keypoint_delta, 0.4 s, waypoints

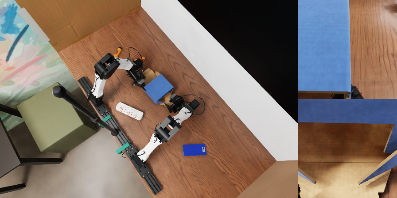R 174 1309 407, -54 52 66, 75 -5 66, 83. L -12 1277 486, 61 34 -71, -76 0 -65, 2. Camera 1349, 1 95 31, 100 -1 0

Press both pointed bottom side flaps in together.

R471507522492492495501504500 L500500500503500503497500497
